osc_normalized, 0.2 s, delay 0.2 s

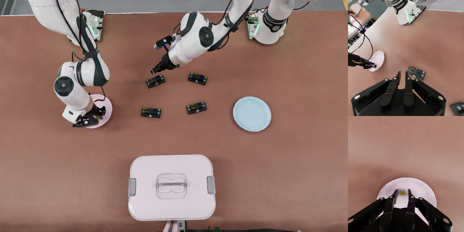R 504 -384 21, -2 -2 -100, 24 -97 2, 35. L 315 -89 146, -11 -60 -79, -70 61 -37, 18. Camera 869 28 1034, -35 -3 -94, -1 100 -2

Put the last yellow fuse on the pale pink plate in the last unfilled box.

[0.000, 0.001, -0.006, 0.000, 0.000, 0.000, 0.21, 0.000, 0.000, 0.000, 0.000, 0.000, 0.000, 0.60]
